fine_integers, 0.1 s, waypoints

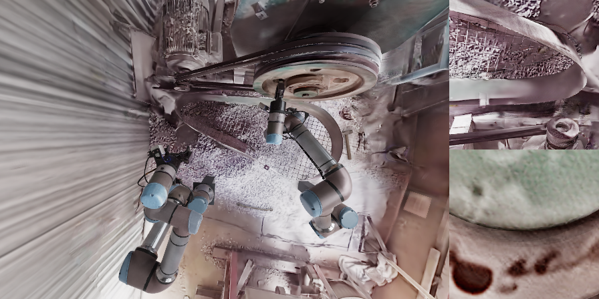R 737 50 840, 100 -3 -6, -7 -7 -100, 0. L 374 516 926, 49 2 -87, 0 100 2, 88. Camera 452 265 1723, -9 4 -99, 7 -100 -5
73712,5019,84041,-12986,12422,-12557,0,37418,51626,92557,6,26347,261,8758

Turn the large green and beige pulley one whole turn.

73638,4647,88910,-10378,13802,-10252,13,37419,51629,92560,5,26347,262,8760
